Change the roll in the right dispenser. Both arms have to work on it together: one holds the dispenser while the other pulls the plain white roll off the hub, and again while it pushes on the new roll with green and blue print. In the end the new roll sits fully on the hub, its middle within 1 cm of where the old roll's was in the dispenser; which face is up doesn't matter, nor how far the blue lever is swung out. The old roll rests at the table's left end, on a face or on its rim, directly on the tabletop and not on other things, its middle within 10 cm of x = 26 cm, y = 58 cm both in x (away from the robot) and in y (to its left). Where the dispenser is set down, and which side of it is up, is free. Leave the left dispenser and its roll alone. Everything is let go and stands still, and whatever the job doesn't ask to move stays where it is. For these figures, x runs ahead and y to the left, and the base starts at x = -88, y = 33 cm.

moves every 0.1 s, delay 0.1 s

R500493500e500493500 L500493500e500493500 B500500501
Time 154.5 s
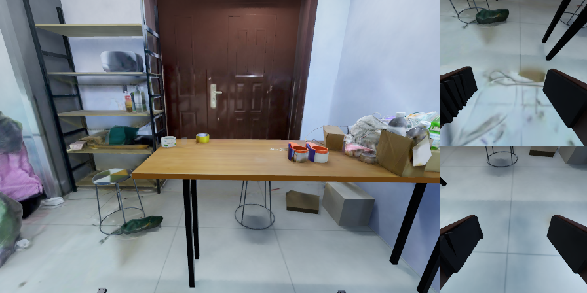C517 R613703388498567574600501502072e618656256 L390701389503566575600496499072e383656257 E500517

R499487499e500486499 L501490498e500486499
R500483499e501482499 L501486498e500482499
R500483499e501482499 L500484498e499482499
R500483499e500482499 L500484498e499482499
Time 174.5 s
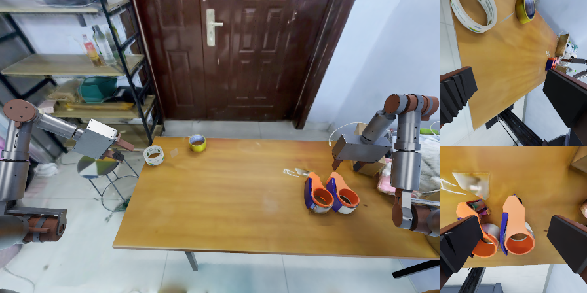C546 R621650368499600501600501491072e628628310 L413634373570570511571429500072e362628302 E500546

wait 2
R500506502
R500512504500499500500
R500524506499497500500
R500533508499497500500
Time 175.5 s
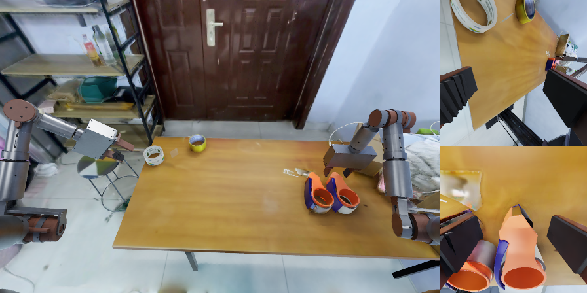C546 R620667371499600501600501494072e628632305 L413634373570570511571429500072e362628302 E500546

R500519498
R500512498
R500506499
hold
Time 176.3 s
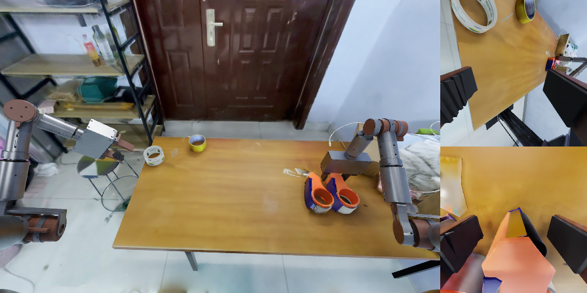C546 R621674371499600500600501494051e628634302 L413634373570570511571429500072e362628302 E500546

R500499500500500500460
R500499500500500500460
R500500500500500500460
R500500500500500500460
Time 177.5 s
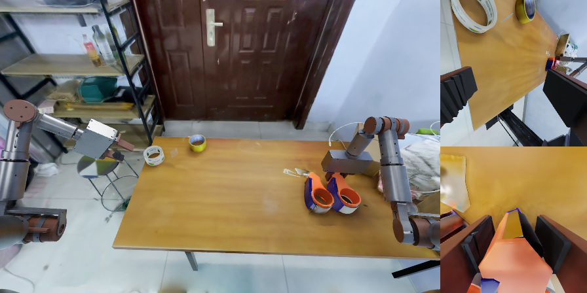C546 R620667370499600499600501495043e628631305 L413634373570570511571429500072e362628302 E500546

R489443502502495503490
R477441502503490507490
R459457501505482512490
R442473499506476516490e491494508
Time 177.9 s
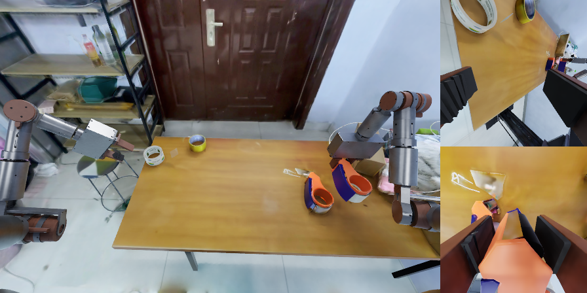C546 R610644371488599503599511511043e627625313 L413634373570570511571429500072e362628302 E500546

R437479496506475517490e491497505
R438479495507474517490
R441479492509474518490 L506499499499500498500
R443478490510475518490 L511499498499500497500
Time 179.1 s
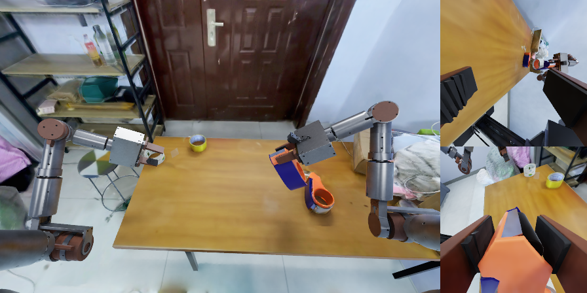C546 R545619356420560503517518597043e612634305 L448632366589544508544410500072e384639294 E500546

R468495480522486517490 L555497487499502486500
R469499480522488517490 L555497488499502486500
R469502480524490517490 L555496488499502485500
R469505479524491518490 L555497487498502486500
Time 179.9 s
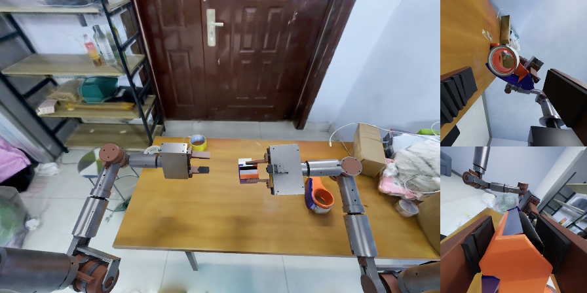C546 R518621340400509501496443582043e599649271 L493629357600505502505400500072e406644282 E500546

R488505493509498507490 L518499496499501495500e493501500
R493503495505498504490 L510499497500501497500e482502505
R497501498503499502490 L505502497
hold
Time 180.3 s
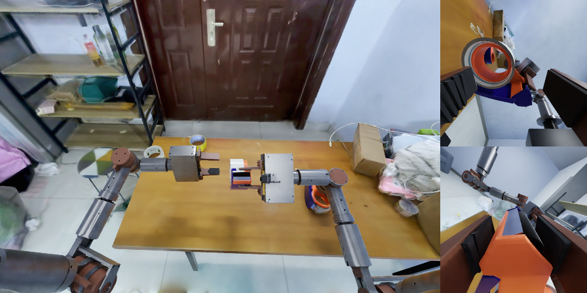C546 R514622338400501499499435576043e595649266 L499629356600500501500400501072e406645282 E500546

hold
hold
hold
L505499501500500500460
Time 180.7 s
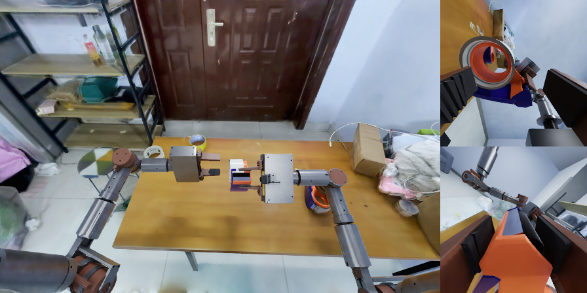C546 R514622338400501499499435576043e595649266 L499629356600499501499400501072e406645283 E500546

L510499502500500499460
L515499501500501499475e494497510
L518499501500501499490e491496513
L515500500
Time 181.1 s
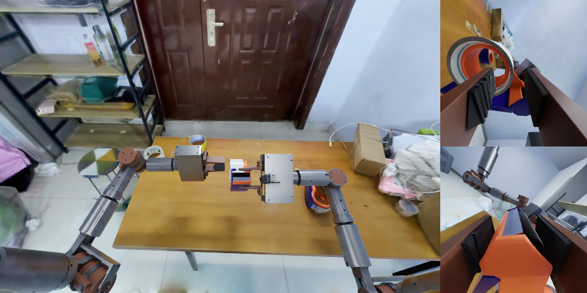C546 R514622338400501499499435576043e595649266 L504629356600498500498400501030e406644284 E500546

L513500500
L509499499
L506499499e488498508
L503499500e486498508
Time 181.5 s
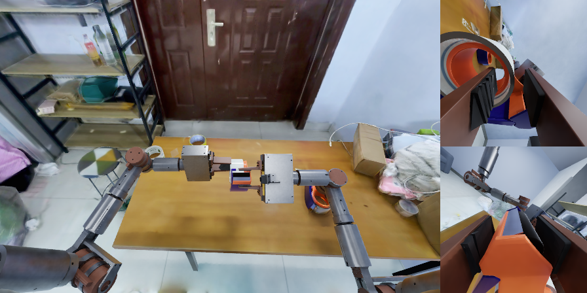C546 R514622338400501499499435576044e595649266 L509628357600497500497400500028e406643287 E500546

hold
hold
hold
L500500500500500500473
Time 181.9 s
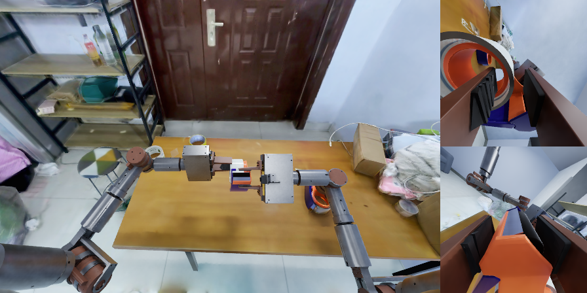C546 R514622338400501499499435576044e595649266 L509629356600498500498400500028e403643288 E500546

L500500500500500500473
L500500500499500500492
L500499500499500500493
L500499500499500500493
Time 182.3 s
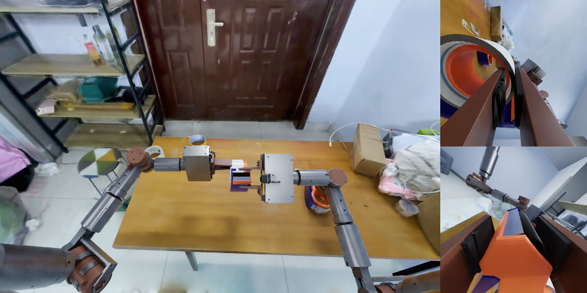C546 R514622338400501499499436577043e595649266 L509629356600498500498400499008e403643288 E500546

hold
hold
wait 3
L496500500
L493500500
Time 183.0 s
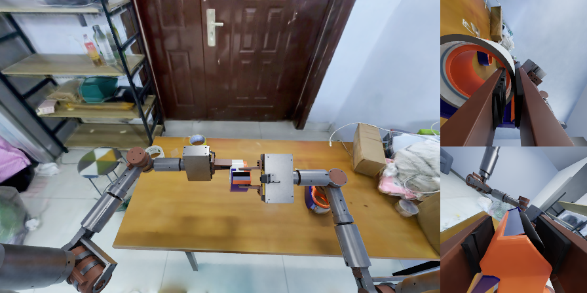C546 R514622338400500499499435576043e595649266 L509629356600498500498400500008e402643288 E500546

L486500500
L479500501e477500502
L475500501e474500502
L474502500
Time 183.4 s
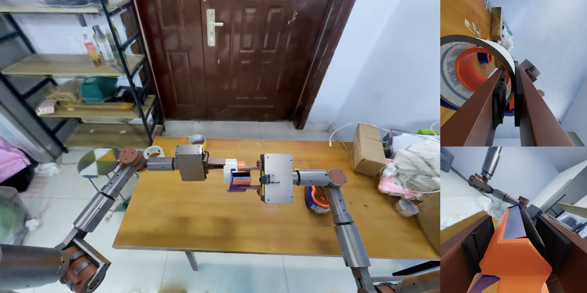C546 R514622338400501499499434575043e595649266 L501628356600498500498400502008e395643289 E500546

L471505504502500508493
L470509507502500515493
L472514510503500523493
L474518514504500531493
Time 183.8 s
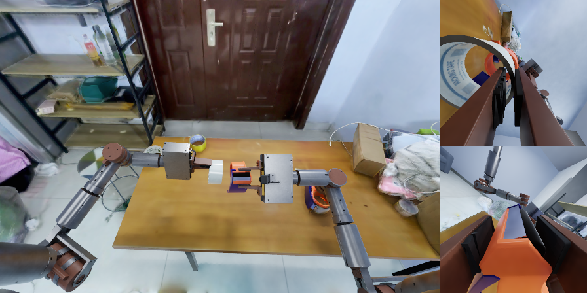C546 R514622338400501499499435576043e595649266 L490632358599514500514401504008e385641292 E500546

L475518514504501532493
L475516513503502532493
L474516515503502532493
L475514517504502532493
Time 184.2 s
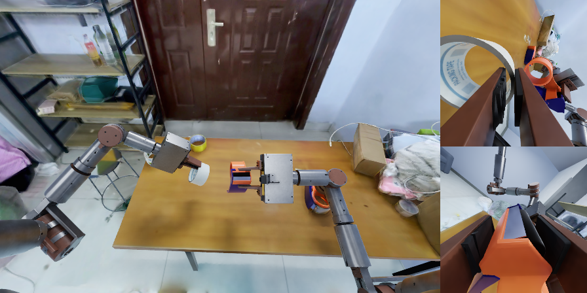C546 R514622338400501499499435576043e595649266 L478641364577564500564423503008e378627311 E500546

L476513516503502532493e515465538
L475514516503502532493e522466534
L477513515502502531493
L477513515502502531493
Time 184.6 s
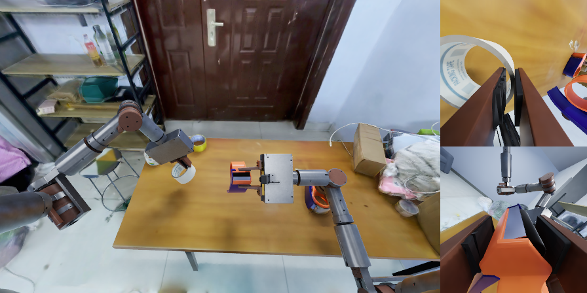C546 R514622338400501499499435576043e595649266 L467649370537593500593463504008e384613326 E500546

L479513513502502527493
L482514510501503523493
L488522507500503515493
L495528504500502508493
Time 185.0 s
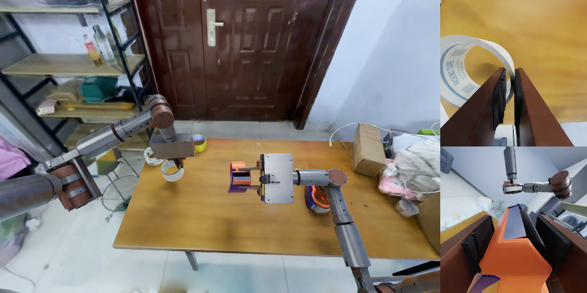C546 R514622338400501499499435576043e595649266 L460656375505600501600495503008e394605332 E500546

L498527501500502504493
L500523500
L499516499e503512493
L499509499e503510494
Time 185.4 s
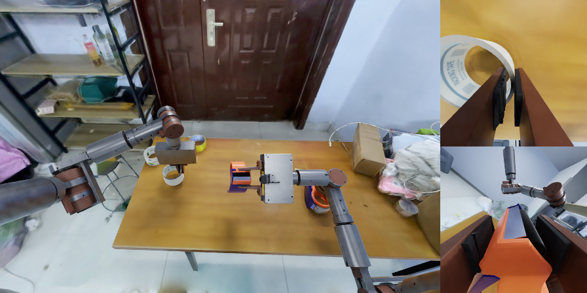C546 R514622338400501499499435576043e595649266 L459666376501600501600499503008e396607331 E500546

L500505500
hold
hold
hold
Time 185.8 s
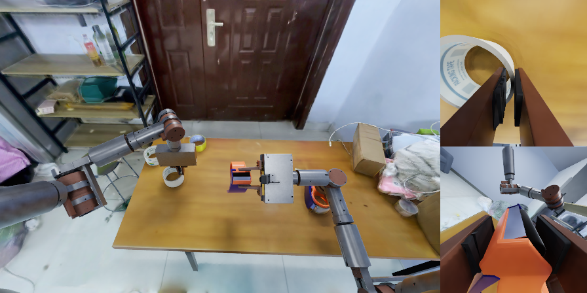C546 R514622338400501499499435576043e595649266 L459667375501600501600499503008e397609330 E500546

L500499500500502500525
L500499500500501500525
L500500500500501500511
hold
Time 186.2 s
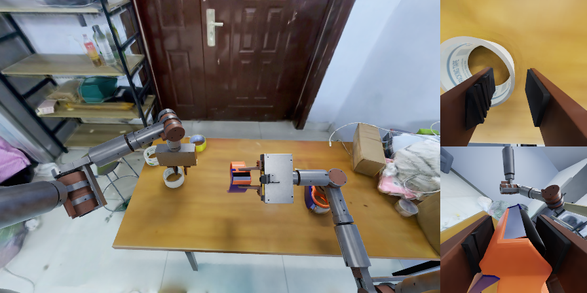C546 R514622338400501499499435576043e595649266 L459667375501600501600499502032e397609330 E500546

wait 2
L500498500
L500496500
L499484501
L498472502
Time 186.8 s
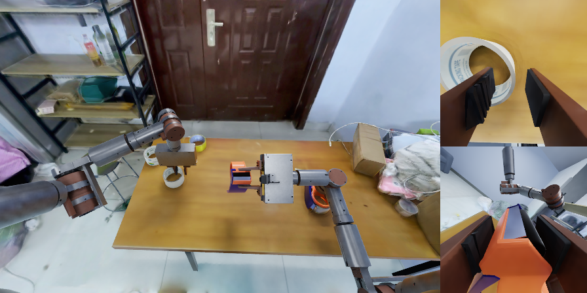C546 R514622338400501499499435576043e595649266 L459665375501600500600499501032e396607331 E500546

L481480519
L465492536
L459499539
L459501540
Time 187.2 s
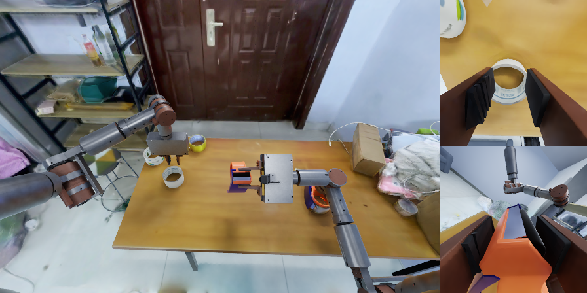C546 R514622338400501499499435576043e595649266 L447660387501600501600499501032e392601334 E500546

L464502534
L470502529e497490504
L476502522e500492503
L481501517
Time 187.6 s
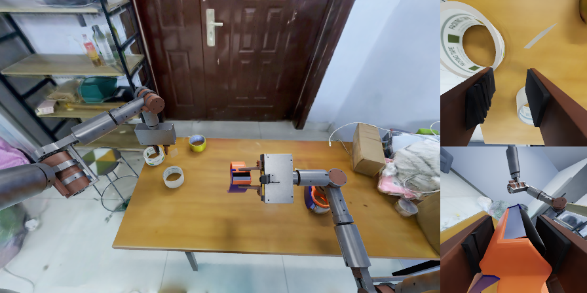C546 R514622338400501499499435576043e595649266 L434661399501600501600499501032e389597336 E500546

L488500512
L492500508
L497500503
hold
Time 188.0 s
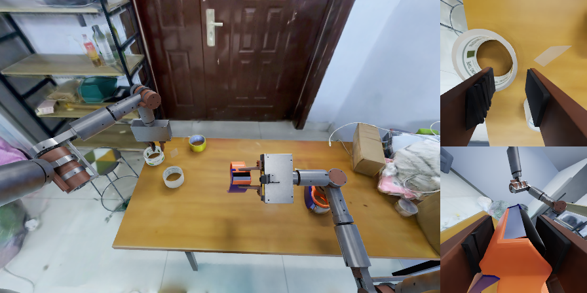C546 R514622338400501499499435576043e595649266 L429661404500600501600500501032e389594337 E500546

hold
hold
L502502503
L503505506
L503509505
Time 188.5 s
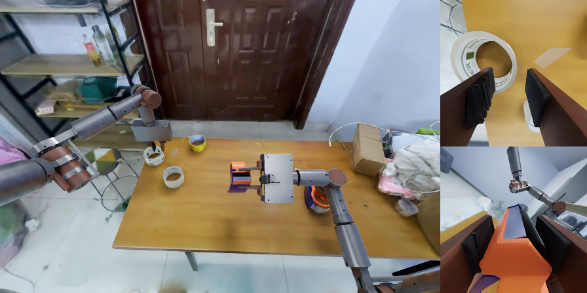C546 R514622338400501499499435576043e595649266 L430662405501600501600499502032e390594337 E500546

L502512503
L501512501
L500511500
L500508500
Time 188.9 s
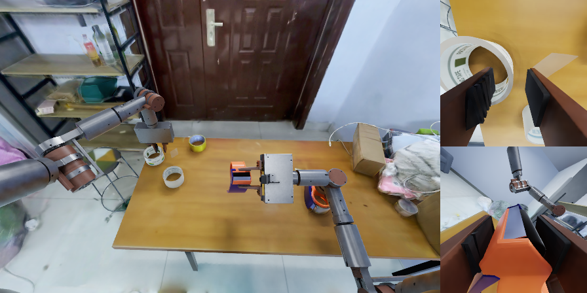C546 R514622338400501499499435576043e595649266 L431667406501600501600499502032e393593338 E500546

L500505499
hold
hold
hold
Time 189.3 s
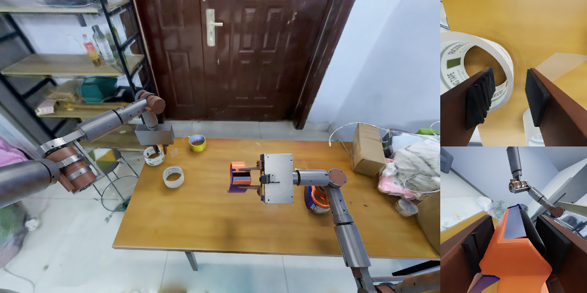C546 R514622338400501499499435576043e595649266 L431669406501600501600499502032e393594337 E500546

hold
L500499500500500500468
L500499500500500500468
L500500500500500500489
L500500500500500500491
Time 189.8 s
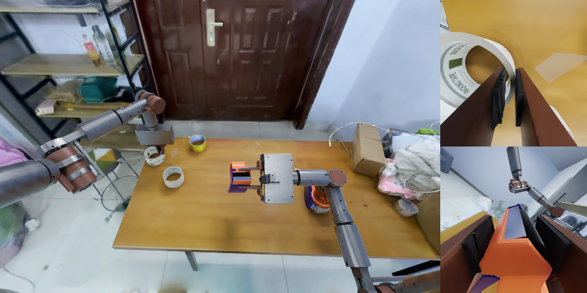C546 R514622338400501499499435576043e595649266 L431669406501600501600499502009e393594337 E500546

L500499500500500500491
L500499500500500500491
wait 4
L500493501
L500487501
L502472498500500499491
L504459497500500497492
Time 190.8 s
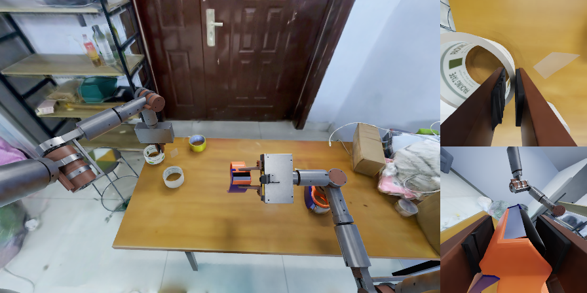C546 R514622338400501499499435576043e595649266 L431662405501600500600499501009e391594337 E500546

L520460485501500487492
L535467471501499478492
L538476464500499475492
L541480461501500473492
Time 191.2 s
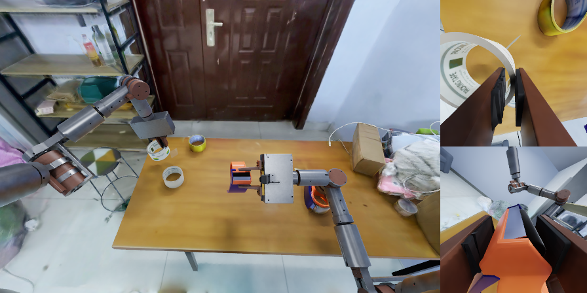C546 R514622338400501499499435576043e595649266 L442648397524597501597476502009e383599334 E500546

L542481460500500473492e491547469
L541481461500499474492e500546467
L542480461500499473492
L542479460500500473492
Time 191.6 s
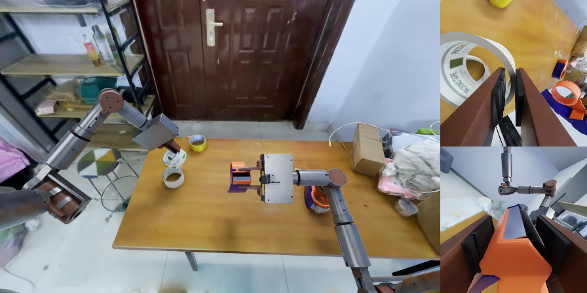C546 R514622338400501499499435576043e595649266 L462637378565576503576435501009e379620319 E500546

L541481461500500473492
L541481461500499474492
L536483465499499477492
L534484467499500478492
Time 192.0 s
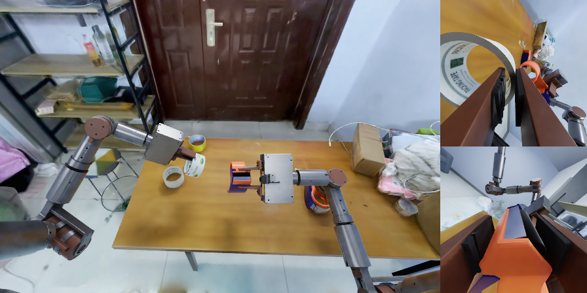C546 R514622338400501499499435576043e595649266 L480628362589545504545411502009e385635302 E500546

L530490476500500485492
L529493483500500490492
L525497492500500494492
L521500498
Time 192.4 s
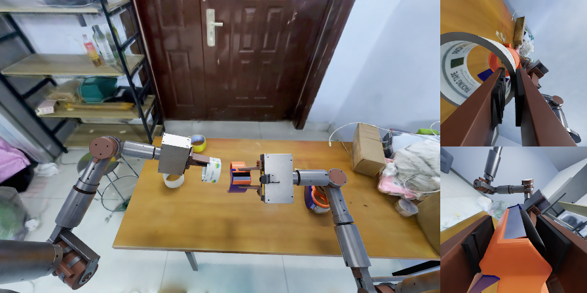C546 R514622338400501499499435576043e595649266 L491625355596529504529404501009e392642292 E500546

L514500499
L509500499
L504500500
hold
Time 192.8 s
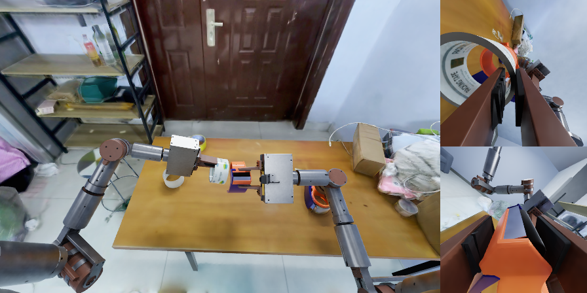C546 R514622338400501499499435576043e595649266 L496625355596528504528404501009e396642291 E500546

hold
hold
L504499499500499501492
L508498499500498502492
L508498499
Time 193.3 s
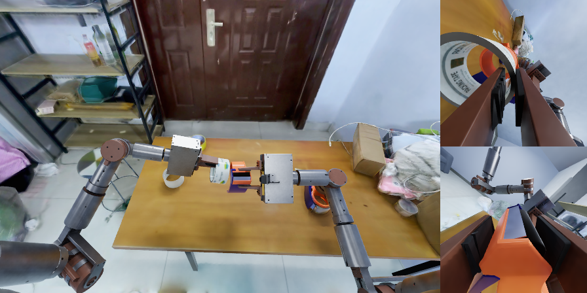C546 R514622338400501499499435576043e595649266 L498625355595530506530404502009e397642291 E500546

L507499499
L505501500e495498504
L503503500e492498504
L501505500
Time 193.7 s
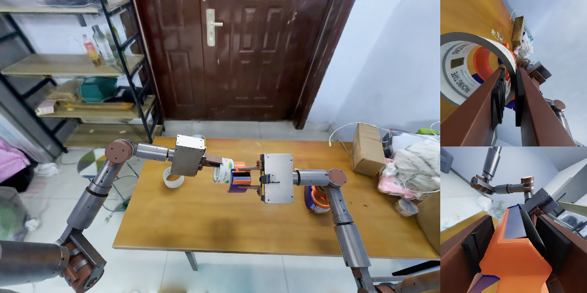C546 R514622338400501499499435576043e595649266 L500625355595530506530405502009e397642291 E500546

L501505500500500498492
L501505500500500492492
L500506500500500489492
L500506500500500489492
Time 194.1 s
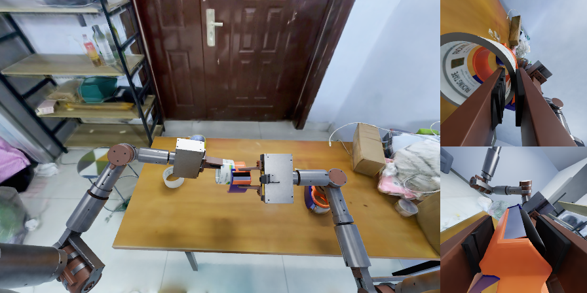C546 R514622338400501499499435576043e595649266 L501627355598520506520402501009e396643289 E500546

L500505500500500489492
L504502500500500492492e496502493
L509500500499499494492e498501498
L512501499500500497492
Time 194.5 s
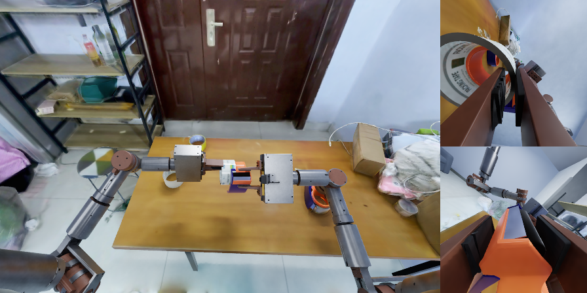C546 R514622338400501499499435576043e595649266 L502628355599508506508400501009e396645285 E500546

L514501500
L511500500
L507499500
L503500500e495499504
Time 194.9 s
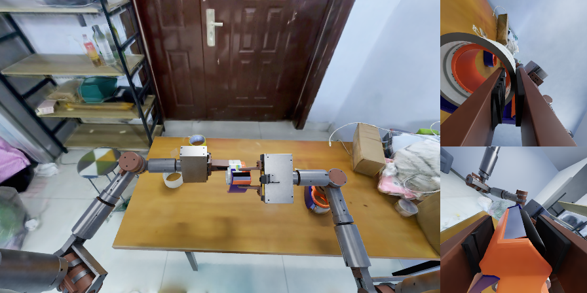C546 R514622338400501499499435576043e595649266 L507629355600506506506400501009e398645285 E500546

Le493499503
hold
hold
hold
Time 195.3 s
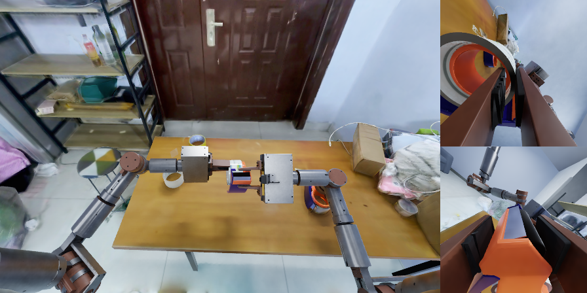C546 R514622338400501499499435576043e595649266 L507629355600506506506400500009e397645286 E500546

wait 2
L500499500499500500537
L500499500500500500537
L500500500500500500521
hold
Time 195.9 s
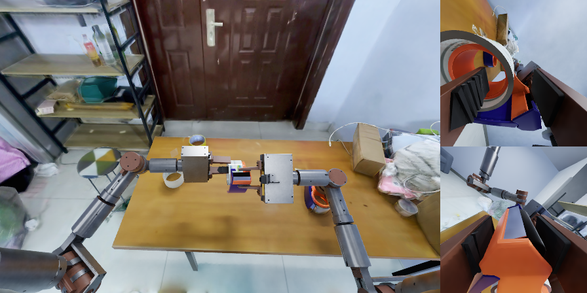C546 R514622338400501499499435576043e595649266 L507629355600506506506400501045e397645286 E500546

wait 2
L494500500
L487500500
L473499499
L462499499
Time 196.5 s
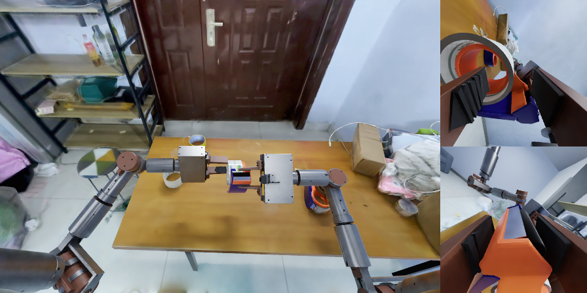C546 R514622338400501499499435576043e595649266 L503628355600506506506400501045e394645285 E500546

L454499499
L450498499
L456499500
L465499500
